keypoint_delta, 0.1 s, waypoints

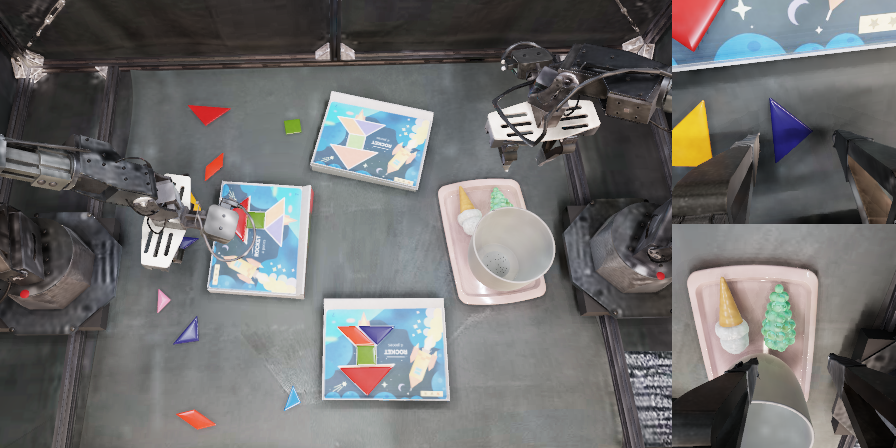R 294 774 414, 2 100 -2, 99 -2 12, 45. L -262 899 323, -1 100 -1, -12 -1 -99, 51. Camera 918, 0 93 37, 100 0 0

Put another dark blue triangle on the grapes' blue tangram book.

R500500501497501497506500498 L500508502500500496499500505
